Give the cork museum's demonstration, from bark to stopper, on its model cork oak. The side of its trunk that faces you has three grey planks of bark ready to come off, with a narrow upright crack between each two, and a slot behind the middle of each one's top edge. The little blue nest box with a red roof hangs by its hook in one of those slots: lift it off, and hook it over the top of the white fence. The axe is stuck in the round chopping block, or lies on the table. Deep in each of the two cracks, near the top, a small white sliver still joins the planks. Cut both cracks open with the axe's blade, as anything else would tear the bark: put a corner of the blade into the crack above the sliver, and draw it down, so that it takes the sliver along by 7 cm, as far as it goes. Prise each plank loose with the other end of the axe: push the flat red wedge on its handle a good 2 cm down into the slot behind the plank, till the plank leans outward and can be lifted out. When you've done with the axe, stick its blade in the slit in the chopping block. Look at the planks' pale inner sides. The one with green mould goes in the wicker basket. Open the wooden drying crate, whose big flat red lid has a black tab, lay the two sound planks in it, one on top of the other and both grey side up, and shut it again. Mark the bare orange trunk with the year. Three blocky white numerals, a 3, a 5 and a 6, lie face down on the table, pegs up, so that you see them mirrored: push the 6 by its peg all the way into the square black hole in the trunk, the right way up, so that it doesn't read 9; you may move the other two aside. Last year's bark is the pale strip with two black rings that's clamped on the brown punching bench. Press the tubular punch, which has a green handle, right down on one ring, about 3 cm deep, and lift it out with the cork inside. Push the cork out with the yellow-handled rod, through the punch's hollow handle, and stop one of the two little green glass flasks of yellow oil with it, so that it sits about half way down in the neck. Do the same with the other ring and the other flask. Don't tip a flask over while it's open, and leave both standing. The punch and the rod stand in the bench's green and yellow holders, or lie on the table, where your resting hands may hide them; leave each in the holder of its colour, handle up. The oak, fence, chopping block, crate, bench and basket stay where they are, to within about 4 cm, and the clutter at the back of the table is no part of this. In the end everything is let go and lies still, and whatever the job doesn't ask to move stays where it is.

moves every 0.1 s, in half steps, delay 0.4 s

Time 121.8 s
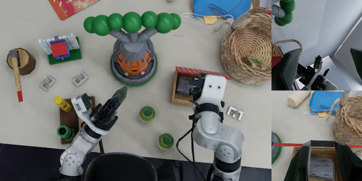C576 R547689308514545588599500484030e556694241 L493672294557450565481415452068e454707222

R491560461478500504500
R491562465478500506500
R496566470478500504500
R496562476480498504500
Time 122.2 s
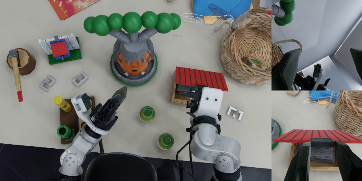C576 R545695300514551585599500483030e556696234 L493672294558450565481415452068e454707222

R497550482484498501500
R499544486486500501500
R499542490486500503500
R499542490486500503500e503498488
